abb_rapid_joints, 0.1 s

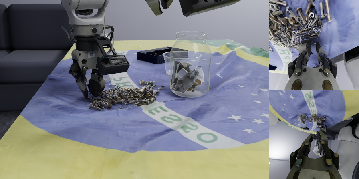R joints 45 -44 -69 -83 123 44 36, 447 -256 243, 4 61 -79, -95 -22 -21, 13. L joints 16 -77 16 -85 17 17 -64, 316 23 13, 0 0 -100, -87 -49 -1, 11. Camera 371 -774 266, 7 95 -29, 100 -7 0
T_ROB_R: MoveAbsJ [44.6,-43.8,-69.2,-83.3,123.4,44.2,35.7], vmax, fine, tool0;
T_ROB_R: g_MoveTo 13.4;
T_ROB_L: MoveAbsJ [16.4,-76.8,16.4,-84.6,17.0,16.7,-64.3], vmax, fine, tool0;
T_ROB_L: g_MoveTo 10.7;

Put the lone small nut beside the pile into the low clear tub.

T_ROB_R: g_MoveTo 14.9;
T_ROB_L: MoveAbsJ [16.7,-77.0,16.6,-84.1,17.1,16.4,-64.1], vmax, fine, tool0;
T_ROB_L: g_MoveTo 10.6;
